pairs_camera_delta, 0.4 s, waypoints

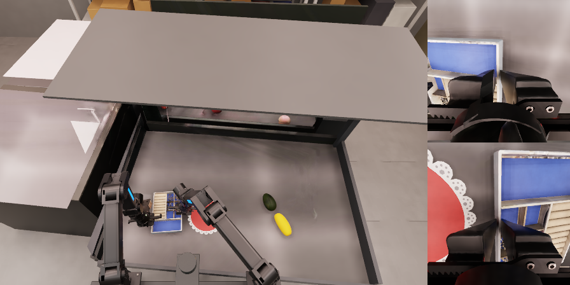R -171 379 1337, -28 55 78, -96 -10 -27, 6. L -322 421 1303, 22 52 82, -97 18 15, 7. Camera 1344, 2 -57 -82

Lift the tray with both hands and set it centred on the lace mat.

R: position x=+2 y=-4 z=-3 rotation rx=+0.2 ry=+1.0 rz=-0.5 grip=-6 | L: position x=+2 y=-1 z=-4 rotation rx=-0.5 ry=+0.6 rz=-0.3 grip=-7
